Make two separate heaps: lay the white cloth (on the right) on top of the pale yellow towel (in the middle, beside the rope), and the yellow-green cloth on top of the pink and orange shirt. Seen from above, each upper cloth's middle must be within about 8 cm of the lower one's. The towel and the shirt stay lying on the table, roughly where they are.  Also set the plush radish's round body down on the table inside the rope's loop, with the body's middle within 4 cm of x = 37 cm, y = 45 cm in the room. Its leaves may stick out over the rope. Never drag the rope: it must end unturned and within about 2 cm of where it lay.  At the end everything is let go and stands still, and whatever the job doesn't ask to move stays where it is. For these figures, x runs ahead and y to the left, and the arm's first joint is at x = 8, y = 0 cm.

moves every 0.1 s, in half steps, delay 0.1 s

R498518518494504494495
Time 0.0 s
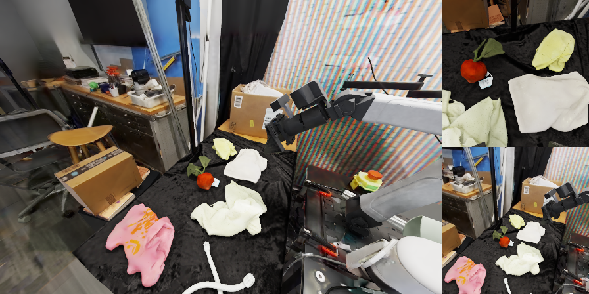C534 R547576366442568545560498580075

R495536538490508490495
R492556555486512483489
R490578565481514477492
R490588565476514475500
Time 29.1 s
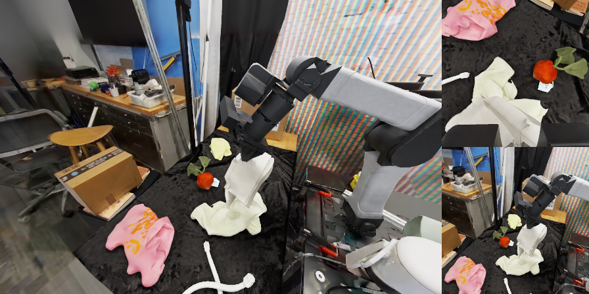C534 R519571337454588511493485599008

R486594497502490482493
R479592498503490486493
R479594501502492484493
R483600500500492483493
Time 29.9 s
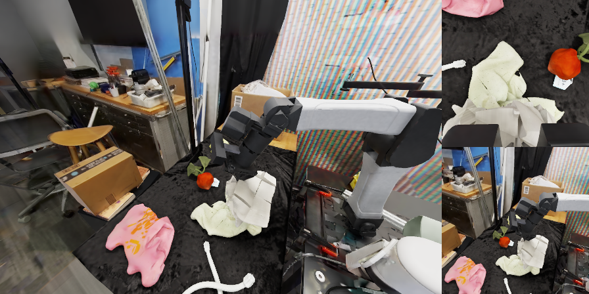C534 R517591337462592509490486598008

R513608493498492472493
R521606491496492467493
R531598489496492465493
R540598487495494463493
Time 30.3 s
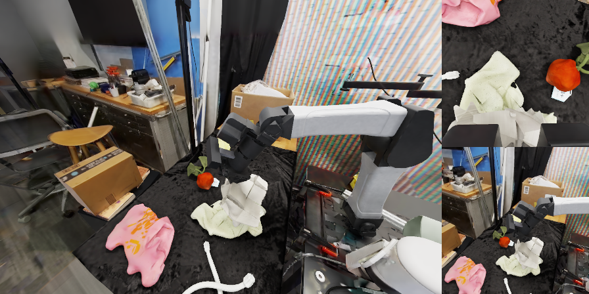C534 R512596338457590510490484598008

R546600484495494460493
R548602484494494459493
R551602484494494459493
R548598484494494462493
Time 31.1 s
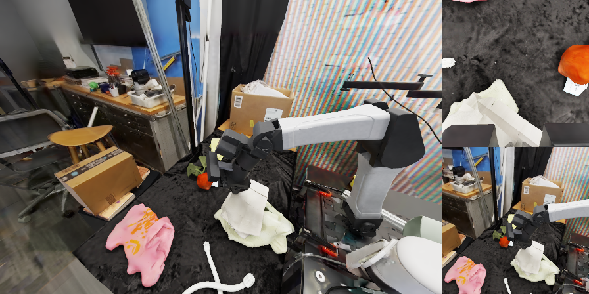C534 R515606338465593509488486598022

R519542490498494480500
R517540489498494480500
R517542489498494480500
R516536490497494483500
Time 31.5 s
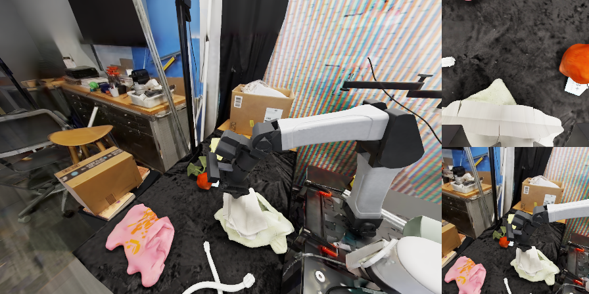C534 R516608337467594509488487598038

R514522495499494487500
R513510496499496493500
R513508496499498493500
R510506496499498493500
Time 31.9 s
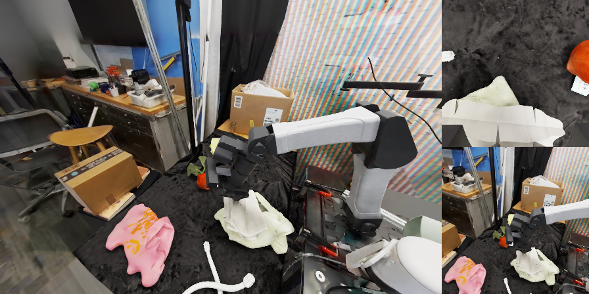C534 R516610337470595508485487598038

R510506496
R509506497
R506502497
R504502499
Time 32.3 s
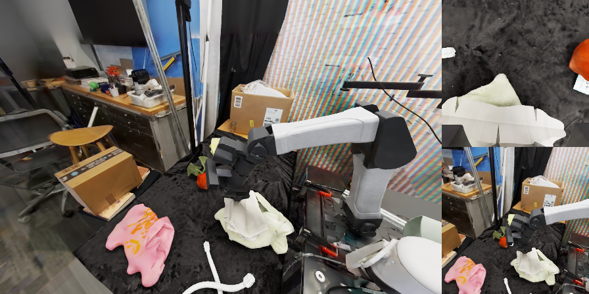C534 R517611337471596508484488598038

hold
hold
hold
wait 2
R500476500
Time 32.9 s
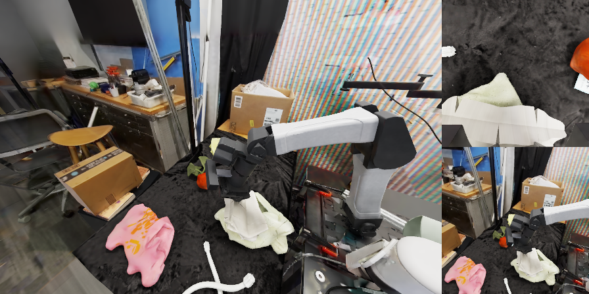C534 R517611337472596507484488598038

R500452500
R497418517500508506500
R491394537501514513500
R483408566502526520500
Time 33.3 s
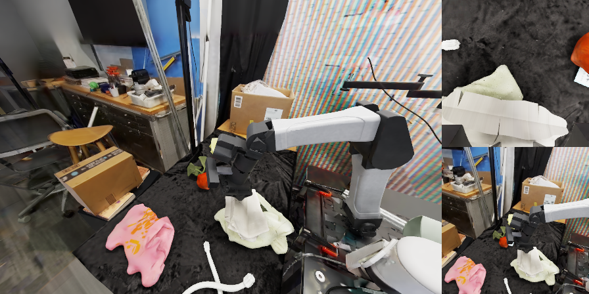C534 R519606336477597507484489598038

R478434593504534527500
R481464599504536527500
R477476600504538530500
R466476600505538534500
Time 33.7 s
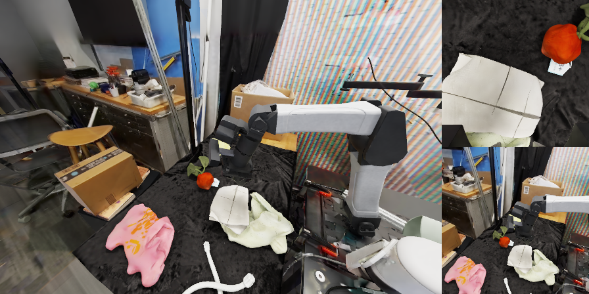C534 R520599345475596509494489599038

R457476600508536537500
R451476611511536540495
R448474616513538543495
R444468618515536544500
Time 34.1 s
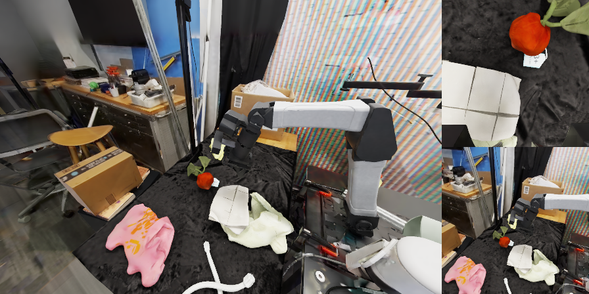C534 R523601358475596513512489599032

R444464623516536546500
R442460628517536547500
R439456633519536548500
R441452606518528544500
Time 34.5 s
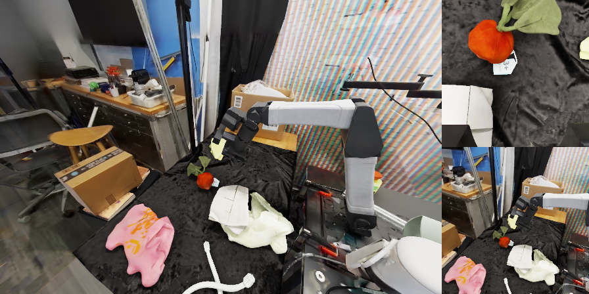C534 R522603371471594519527489596032

R443452608520528544500
R446452611520528544500
R447454626522530546500
R451452614520526541500
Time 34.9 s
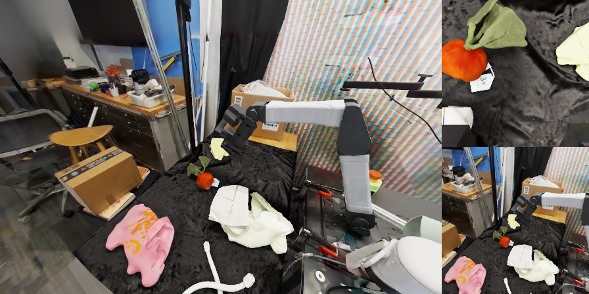C534 R520605381467591525538489592032

R454454617520526541500
R452454618522526543500
R451458631523528544500
R455454612522524540500
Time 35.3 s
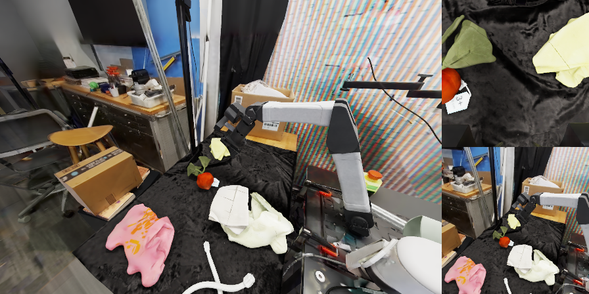C534 R519607392465589530549490587032

R457456617522524540500
R457458619523524541500
R455462632525526543500
R462458614523522539500
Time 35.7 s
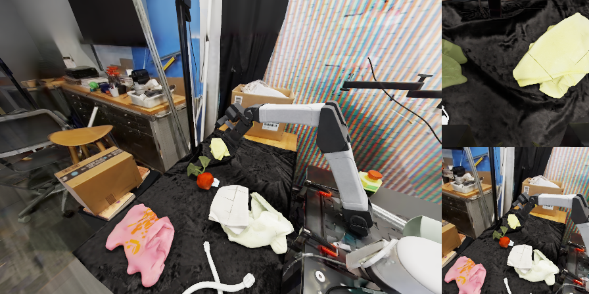C534 R518610403463586535557491582032

R465460617523522539500
R462460620523522539500
R458464632526524542500
R462458614525520537500
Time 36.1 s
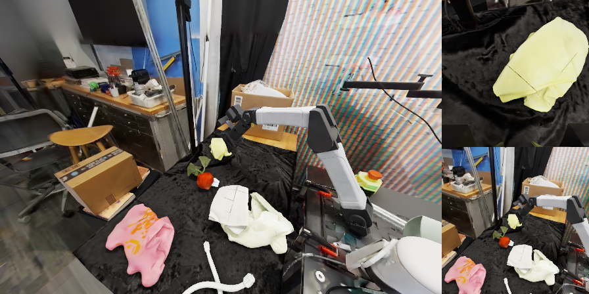C534 R517615414462583540564493576032

R471460608523518536500
R468454605525518534500
R465450608526516536500
R468450605525516534500
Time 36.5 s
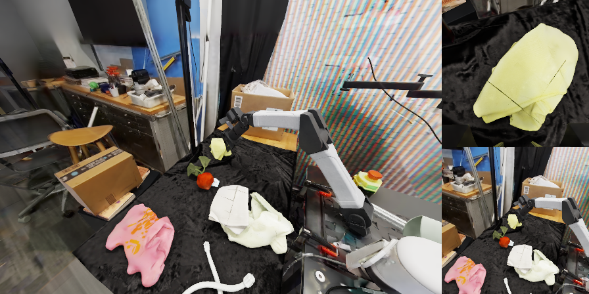C534 R516620422461581544569494572032

R474450597523516533500
R476442582523512530500
R476440576523512530500
R476438573522510529500
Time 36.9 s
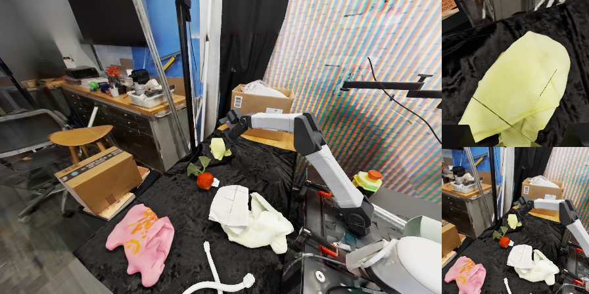C534 R515623428460579547572496569032

R476438576522510529500
R479442579522510529500
R482444576521512527500
R483444575522512526500
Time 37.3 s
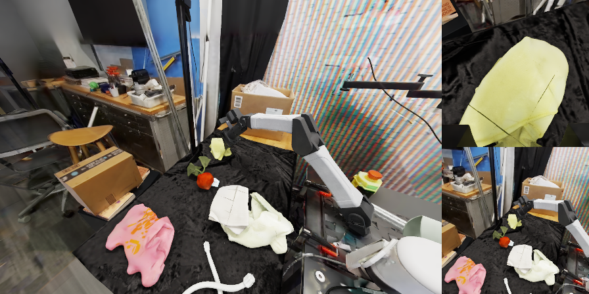C534 R514623431459578548574497568032

R482442570522510526500
R482438565522508526500
R482434562522508526500
R482432562522508526500
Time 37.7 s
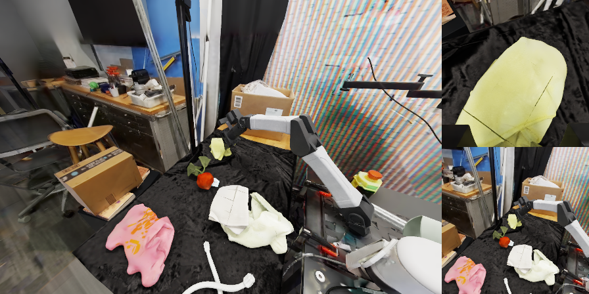C534 R514625432459578548574497567032

R483432560522508526500
R483434560522508526500
R485436556522508523500
R484444544518504519500
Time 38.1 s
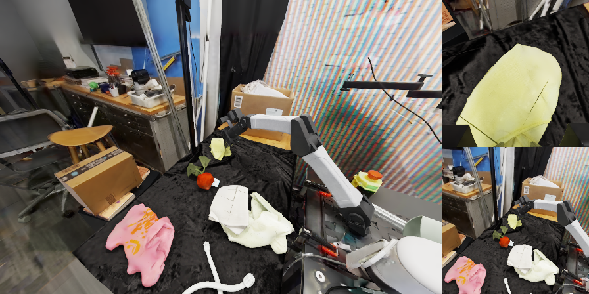C534 R514623436458575551576498565032

R480452528515502513500
R480464514511500509500
R487478504507498504500
R494494497
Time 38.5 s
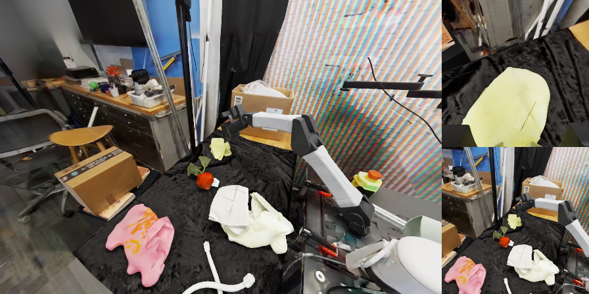C534 R513617441454568557578499563032

R500498494
R502498493
R502498493
R502500493
R502500493
R502500493
R503500494
R503500494
R501498496
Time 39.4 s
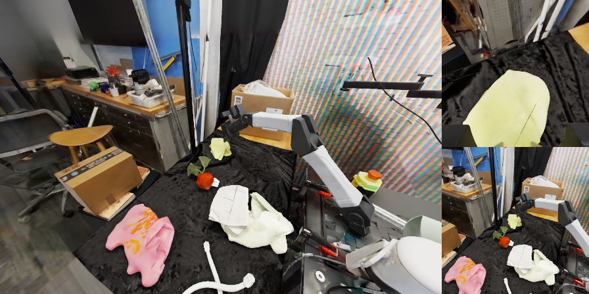C534 R512617441454567558578499563032

R501496496
R500494497
R500494497
R500494497
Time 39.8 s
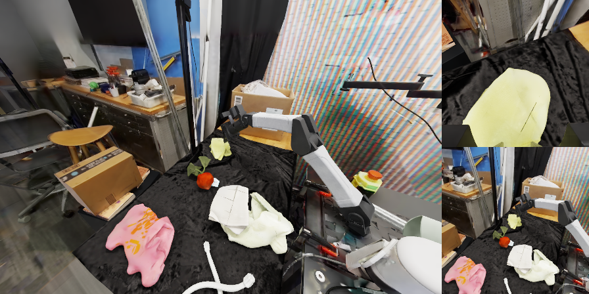C534 R513618441454568557577499563032

R501494499
hold
hold
R503504500
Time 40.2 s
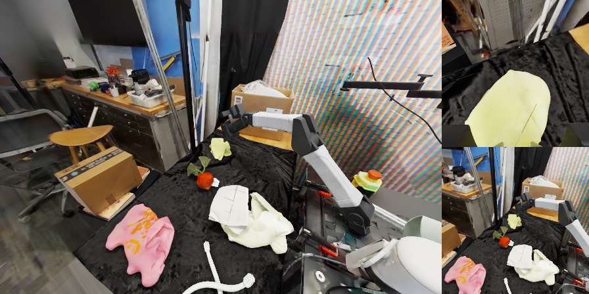C534 R512616441453567558577499563032

R503506500
R503506500
R487518501500500500500
R473530504503498503500
R463548505503496503500
R459564509504496504500
R463570513504498504500
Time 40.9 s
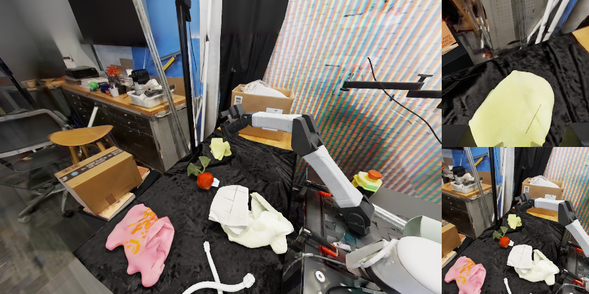C534 R511616440453567557576499564032

R474584516
R484590515
R491592514
R494592511
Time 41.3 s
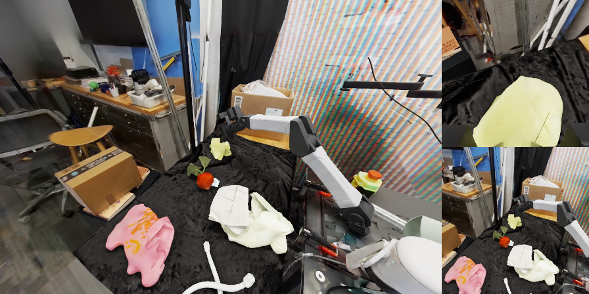C534 R507618440450564559575499566032

R496594507
R497594506
R497594506
R497594506
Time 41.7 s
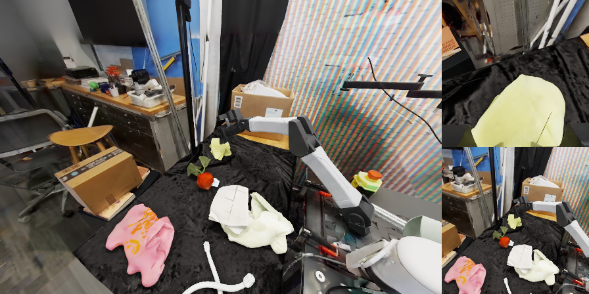C534 R507621441450563559575499566032

R497594506
R499588504
R499582504
R499578504
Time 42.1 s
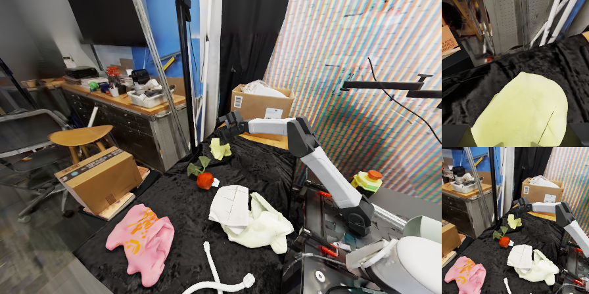C534 R506623441450563559575499566032

R499576504
R499576504
R500576503494500497500
R501572501493500496500
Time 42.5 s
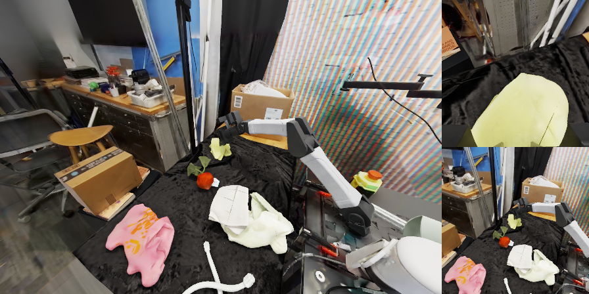C534 R506625442449563559575499566032

R504554499494500497500
R504534499
R507532496494502497500
R510530493493502496500
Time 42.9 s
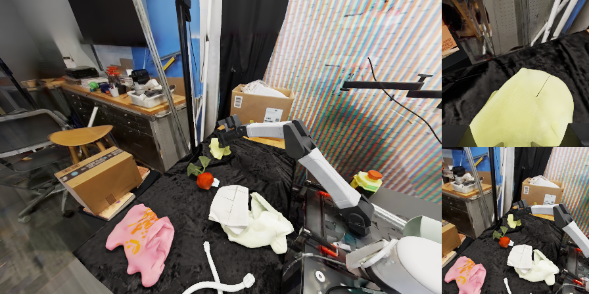C534 R505629443449562560575499566032

R511530492492502494500
R511528492492500494500
R510526490492500494500
R510526490492500494500
R510526490492500494500
R510526490492500494468
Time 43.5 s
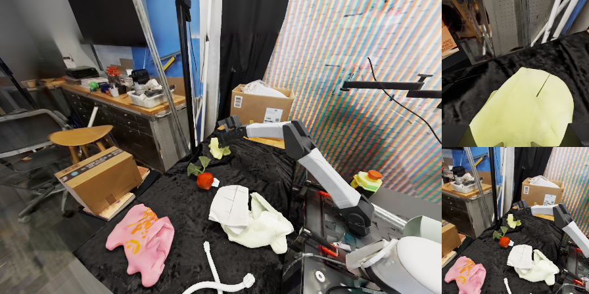C534 R505629443449561560575499566032

R510526490492500494468
R512526489492500494481
R510522490492502494493
R510518490494502494493
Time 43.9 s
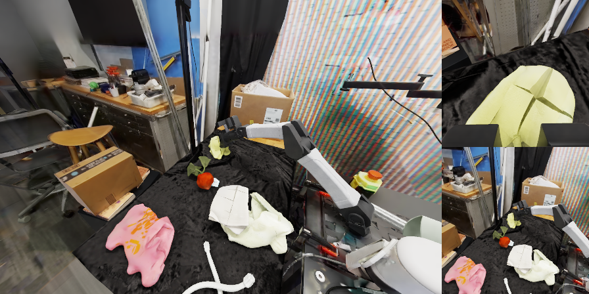C534 R505630443449562560575499566008

R510518490494502494493
R511516492493500496493
R510516490493500496493
R509514489493500496493
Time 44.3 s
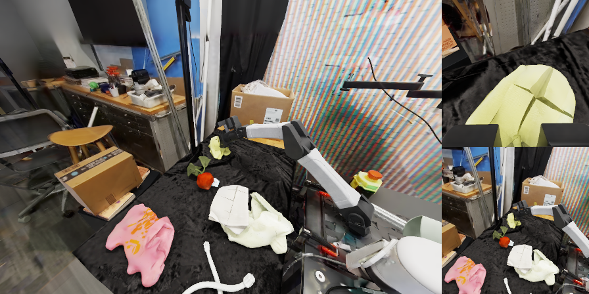C534 R505630443449562560575499566008

R509514489494500494493
R507514490494500494493
R509514492494500494493
R509514492494500494493
R509512492494500497493
R507512490494500497493
R507488490497500497493
R507464487499500499493
R507422485503500503493
R507380485506500506493
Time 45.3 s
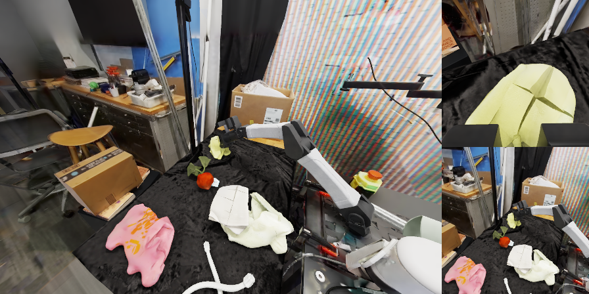C534 R505630442449562559575499566008

R507340482510500510493
R499344493514500512493
R487348507519500517493
R477352519525500523493
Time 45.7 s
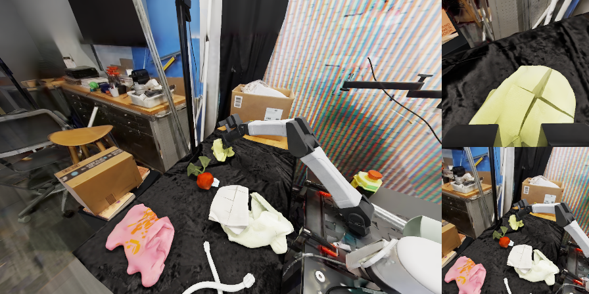C534 R509629437453570554575499566008

R471350525528500526493
R470350526529500525493
R468348528531500526493
R468352528531500526493
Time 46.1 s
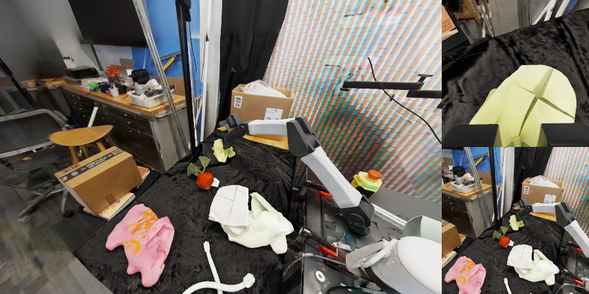C534 R510629436454571554575499566008

R468362528528500526493
R470338523531498526493
R472324511529498525493
R476316498528496523493
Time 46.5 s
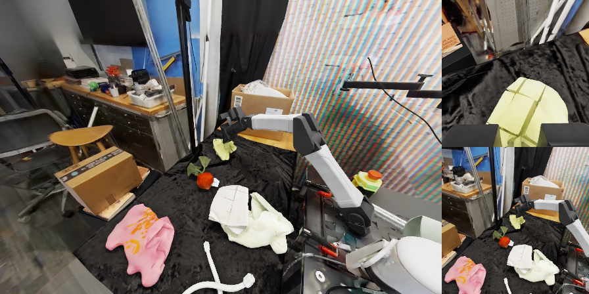C534 R509615437450564558575499566008

R476318481524494522493
R481324469521494519493
R484338454518492516493
R486346445515492513493
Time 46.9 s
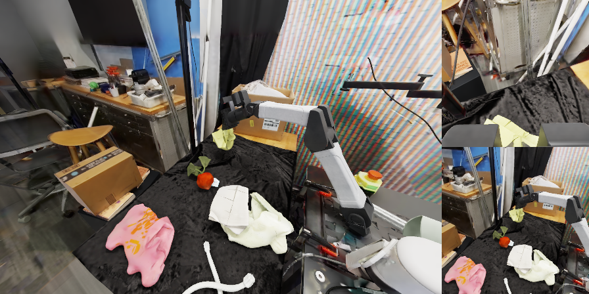C534 R506591434443553562573499568008

R488370450514492512493
R492394460510494510493
R498432480507498507493
R501460496504500504493
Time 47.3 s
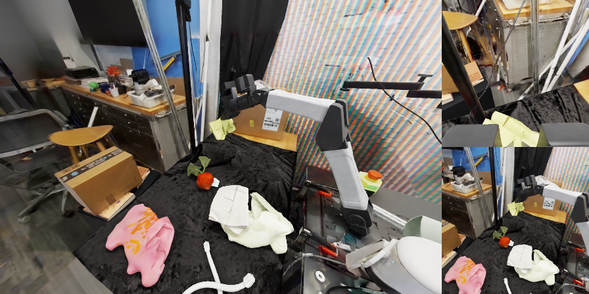C534 R504574426437547562570499571008

R503476503
R501478504
R500474506504500504493
R498472507506500506493
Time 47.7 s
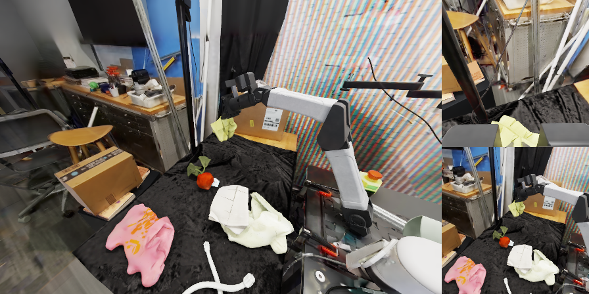C534 R504573425438548562570499571008

R498472507506500506493
R498478507504500504493
R498484507
R499492504
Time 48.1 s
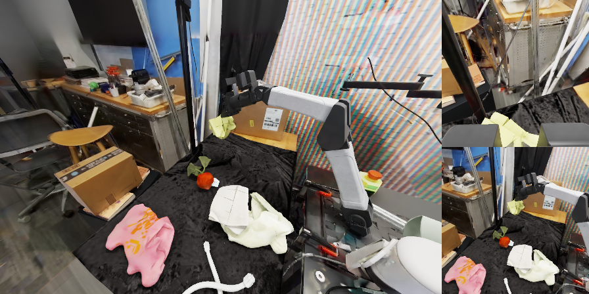C534 R504570425437545563570499571008

hold
R501512501
R501512501
R500512500
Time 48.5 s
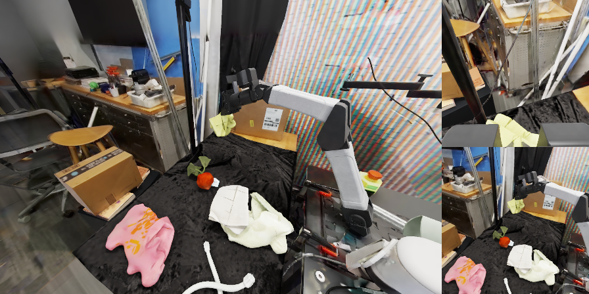C534 R504568425436544563570499571008

R500512500
R500512500
R500512500
R500510500
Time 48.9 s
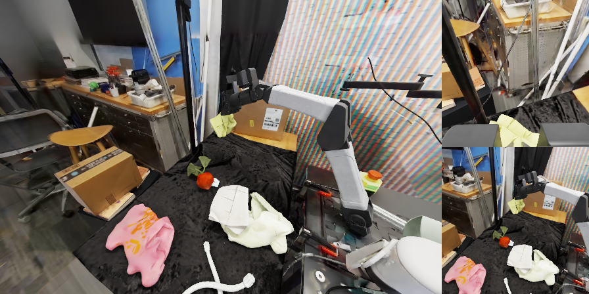C534 R504568425436544563570499571008

R500512500
R500510500
R500510500
R500510500
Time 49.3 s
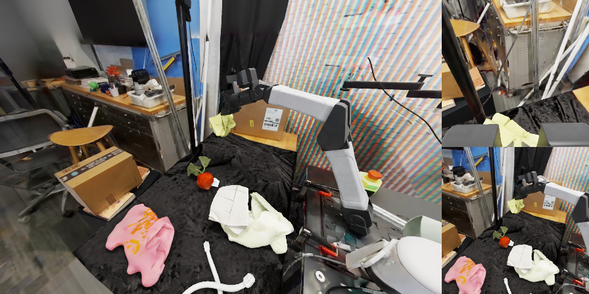C534 R504568425436544563570499571008

R500510500
R500510500
R500510500
R500510500
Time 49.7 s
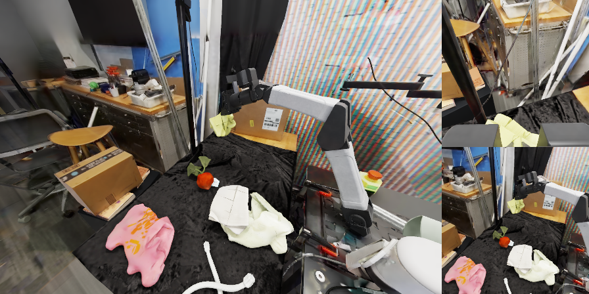C534 R504568425436544563570499571008

R500510500
R500508500
R500504500
hold
